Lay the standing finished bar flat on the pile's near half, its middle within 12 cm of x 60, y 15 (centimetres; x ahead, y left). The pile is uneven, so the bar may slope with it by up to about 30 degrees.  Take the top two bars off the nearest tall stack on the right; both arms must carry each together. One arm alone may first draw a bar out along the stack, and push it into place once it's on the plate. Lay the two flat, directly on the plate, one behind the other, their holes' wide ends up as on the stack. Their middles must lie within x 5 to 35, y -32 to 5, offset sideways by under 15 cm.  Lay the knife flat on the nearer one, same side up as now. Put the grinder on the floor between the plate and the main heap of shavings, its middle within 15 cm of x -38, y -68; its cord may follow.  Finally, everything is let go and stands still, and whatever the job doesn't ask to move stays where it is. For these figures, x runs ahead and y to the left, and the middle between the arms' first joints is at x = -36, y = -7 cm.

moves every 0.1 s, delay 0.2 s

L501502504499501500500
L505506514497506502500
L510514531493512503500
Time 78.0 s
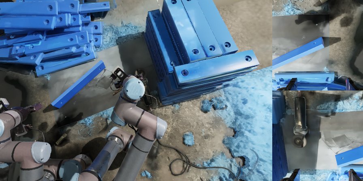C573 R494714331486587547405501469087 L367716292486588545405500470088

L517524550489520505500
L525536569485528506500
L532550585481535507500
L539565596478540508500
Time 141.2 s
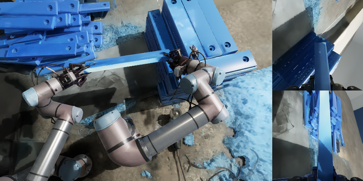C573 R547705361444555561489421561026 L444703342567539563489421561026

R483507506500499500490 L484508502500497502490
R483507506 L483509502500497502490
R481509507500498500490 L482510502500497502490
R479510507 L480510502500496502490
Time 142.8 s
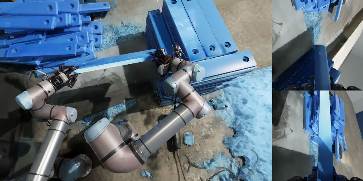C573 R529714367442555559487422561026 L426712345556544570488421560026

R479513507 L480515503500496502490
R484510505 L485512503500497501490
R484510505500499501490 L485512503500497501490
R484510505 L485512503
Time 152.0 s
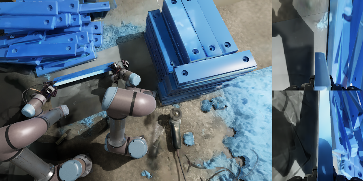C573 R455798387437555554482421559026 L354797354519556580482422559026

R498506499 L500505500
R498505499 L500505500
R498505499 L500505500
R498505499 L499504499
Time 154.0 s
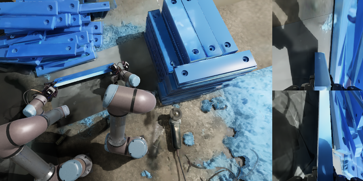C573 R455802386437555554482421559026 L353801354519556580482422559026

R499504500500499501529 L500505500500500500529
R499505500500499500529 L501506500500500500529
R499506500500500500540 L501506500500500500540
R500506500500500500530 L500506500500500500530
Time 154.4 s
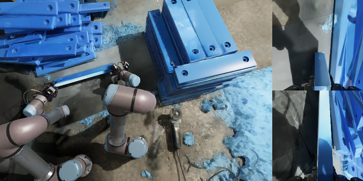C573 R455802386436555554482421559033 L353801354519556580482422559034

R500506500500500500540 L500507499500500500539
R500506500500500500533 L500507499500500500533
R501505497500500500528 L501506496500500500525
R502504493500500500520 L502504492500500500519
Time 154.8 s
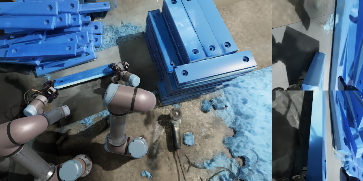C573 R455803386436555554481421559064 L353802354519556580482422559066

R503502490500500500510 L503504489500500500507
R505502487 L504503486
R505500486 L504501485
R506499486 L504500485
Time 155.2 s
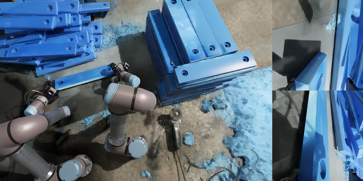C573 R455804385436555553481421559087 L353804353519556580482422559088

R505492487 L504492486
R505484489 L503484487
R505467489 L504467488
R505451489 L505451488
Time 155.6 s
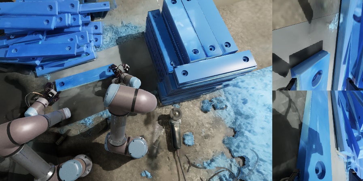C573 R456804381436555553481421559087 L355803350519556581482421559088

R511436486498501498460 L514437488501503499469
R516426482497502495460 L523427489503505499469
R523422478496504492460 L537425491504509498469
R530421474494505489490 L548426492506512498490
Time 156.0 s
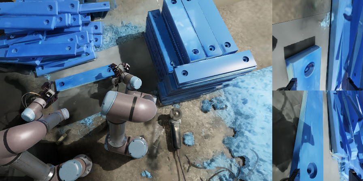C573 R457793379436556553481421559087 L356793348520556581482421559088

R534421472494506487466 L555428493507514497479
R537421470493507486482 L560429494507516497495
R529440477495505489500 L547447495506512497500
R530440476494505489500 L548447496506513497500
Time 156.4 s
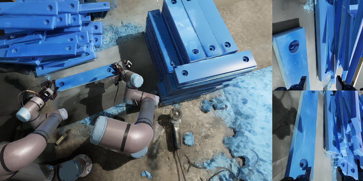C573 R464774374443563553477426563048 L366775346528552581486419557057

R530438476494506488500 L549446496506513497500
R534432475493506487500 L554440496507514497500
R537426473493507486500 L559435496507516497500
R538423471493507485500 L561432496508516497500
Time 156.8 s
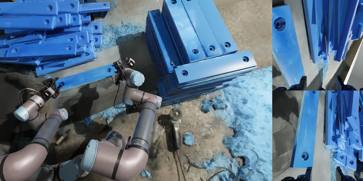C573 R471759368452571552473432568046 L378761345538547580490416554056

R530440477495505488500 L547448496506513498500
R530439476495505488500 L548447496506513498500
R530440477494505489500 L547447496506513498500
R532436476494506488500 L551443496506513497500
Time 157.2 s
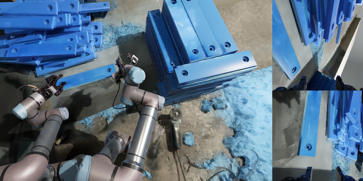C573 R479741362463578550469439573046 L392746345549541577494413550056

R529442479494505489500 L546449497506512497500
R525450481495505490500 L540456497505510498500
R518465487497503493500 L528470498503507498500
R511478492498502496500 L517481498502505499500
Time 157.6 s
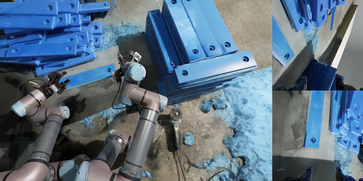C573 R486727356473584548467446577046 L403733344558536573497411546056

R507488496 L509490499
R504494499 L505495499
R503498500 L502497499
R502499500 L501499499
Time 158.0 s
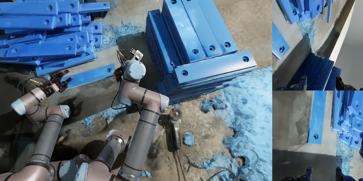C573 R489721354478586546466449579046 L408728344561534571499410544056

hold
hold
hold
hold
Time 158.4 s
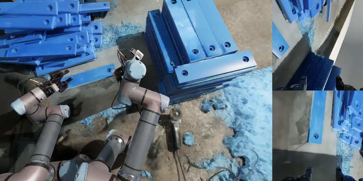C573 R490720354478586546466449579046 L409727343562534571499410544056

hold
R503499504
R515494512500501498500
R534487525501502495500
R559479540501504492500
R587472555500505488500
R615466567500507485500
R596473554499506487500
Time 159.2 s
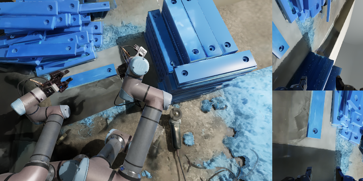C573 R497717359482586547465450579046 L409727343562534571499410544056

R617472558498506485500
R639473559497507484500
R616480546498506487500
R642480548496507485500
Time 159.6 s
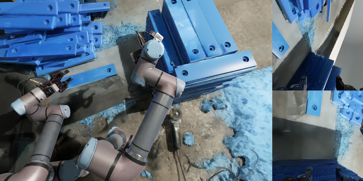C573 R523710374495588547464454581046 L409727343562534571499410544056

R607487533497506489500
R637488533495507486500
R606492523496505489500
R640494522494507486500
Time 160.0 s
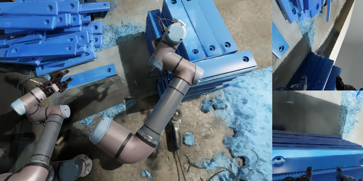C573 R554705385508589545463460584046 L409727343562534571499410544056

R608497515495505489500
R641500510493507487500
R609502506495505490500
R640506498493507488500
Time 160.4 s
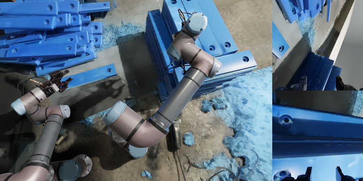C573 R583703391519589541464468587046 L409727343562534571499410544056

R608506497494505491500
R635511487492507489500
R603509488493505492500
R627514478491506490500
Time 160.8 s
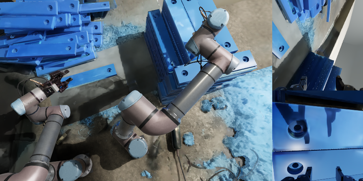C573 R613703391530589535466475591046 L409727343562534571499410544056

R641520467490507489500
R616517471492506491500
R622521462491507491500
R617524456490507492500
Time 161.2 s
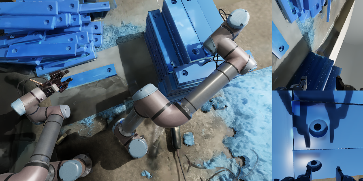C573 R643706387539588528469484594046 L409727343562534571499410544056

R613525452490507492500
R599524454491506493500
R575520462493504495500
R549514474495503497500
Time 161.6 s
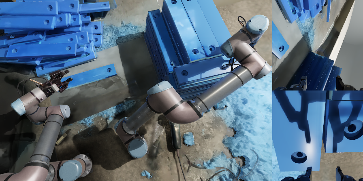C573 R671711377547587518473494596046 L409727343562534571499410544056

R528509485497502498500
R515505492
R507503496
R503502499
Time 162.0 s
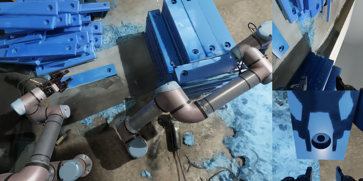C573 R686714370550586513476499597046 L409727343562534571499410544056

R502502500
R501502500
hold
hold
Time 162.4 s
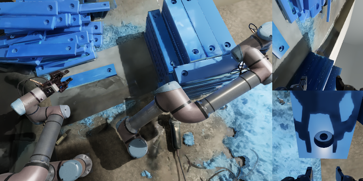C573 R687715369551585512477500597046 L409727343562534571499410544056

hold
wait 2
L511497506501502500500
L543490520505510499500
L591481535511522497500
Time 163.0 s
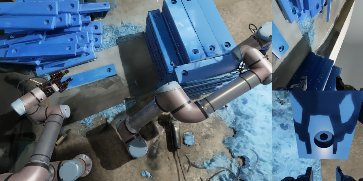C573 R687715369550585512477500597046 L409727343562534571499410544056

R499498500 L648476544517535494500
R499498500 L631480536515531495500
R499498500 L601487524512523496500
L631491515514529494500
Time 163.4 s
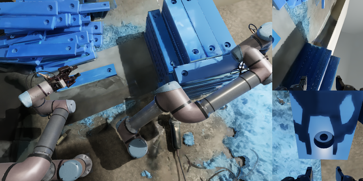C573 R687716369550586512477500597046 L427723351573527563503407537056

L601495509511522495500
L650499498515533493500
L620501494512527494500
L656508477515535492500
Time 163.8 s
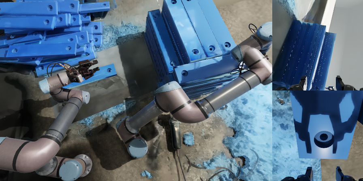C573 R687715369551585512477500597046 L455721356586518548506403525056

L620508478512527494500
L640516461514532493500
L604514467510524494500
L608518457510525494500
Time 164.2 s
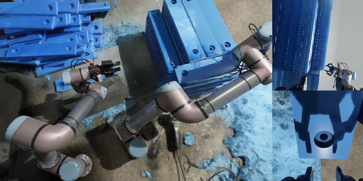C573 R687715369551585512477500597046 L488721353596508525505401512056

L589518459508521495500
L565514468506516496500
L542510478504510497500
L523506487502506498500
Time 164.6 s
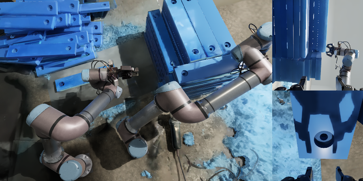C573 R687715369551585512477500597046 L514725345600502506502400503056

L511503494501503499500
L505501497
L503501498
L501500499
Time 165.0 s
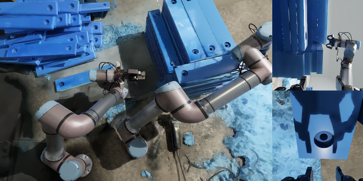C573 R687715369551585512477500597046 L522727341600500499500400500056

hold
hold
hold
hold
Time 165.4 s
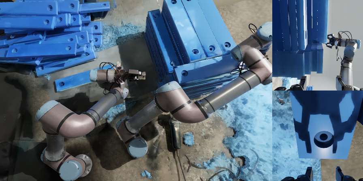C573 R687715369551585512477500597046 L522727340600500498500400500056

R505504503
R509507505
R512509507
R511508507500499499500
R511509507
R511509507
R511509507
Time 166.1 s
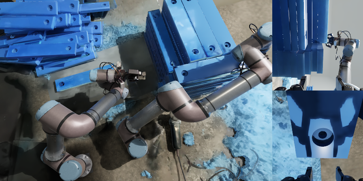C573 R689717371551585512477500597046 L522727340600500498500400500056

R510509507
R509508506
R508508505
R505508504
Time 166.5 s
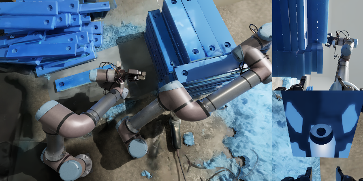C573 R692719372551585512476500597046 L522727340600500499500400500056

R503508503
R502508502
R501508502
R501507501
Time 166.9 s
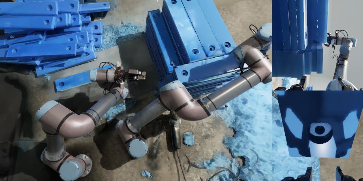C573 R693721373551585512476500597046 L522727340600500499500400500056

R500506501
R500503500
R499501500
R499501500
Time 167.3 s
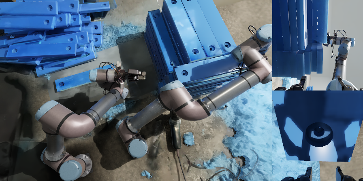C573 R693724374551585512476500597046 L522727340600500499500400500056

R499501500
R498501500500500501500
R498501500
R498501499
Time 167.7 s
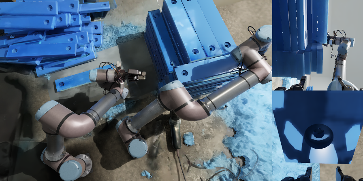C573 R693725374551585512476500597046 L522727340600500499500400500056

R498501500
R499502500
R499502499
R499501499
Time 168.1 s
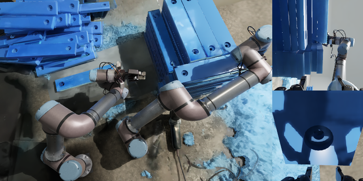C573 R693726374550586512476500597046 L522727340600500499500400500056

R498501499
R498501499500500501500
hold
hold
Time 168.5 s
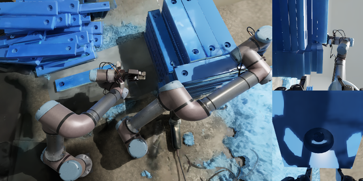C573 R693727373550586512476500597046 L522727340600500499500400500056

R500498500
hold
hold
hold
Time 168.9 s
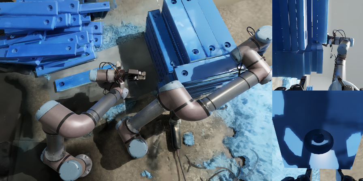C573 R692727373549586512476500597046 L522727340600500499500400500056

hold
hold
hold
R497500498
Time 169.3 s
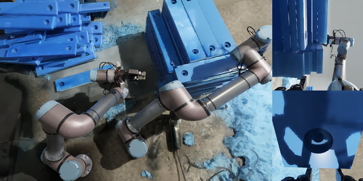C573 R692726374549586512476500597046 L522727340600500499500400500056

R493500497500500501500
R491501497500500502500
R489498496500500503500
R489499496499500504500
R488500496499500504500
R488500496499500505500
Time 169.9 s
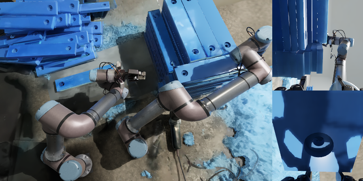C573 R691727373548587512476500597046 L522727340600500499500400500056

R488500496499500505500
R487499496499500505500
R487499496499501505500
R487499495499501505500
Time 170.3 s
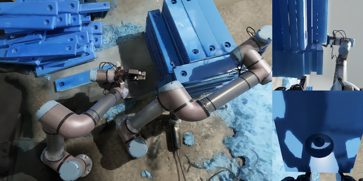C573 R689727372545589511476500597046 L522727340600500499500400500056

R487498495498501505500
R487498494499501505500
R487499494499501505500
R488499494499501505500
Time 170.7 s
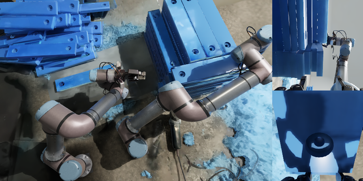C573 R686727371541591510477500597046 L522727340600500499500400500056

R488500494499501505500
R488499493499501505500
R487498493499502505500
R486498492499502505500
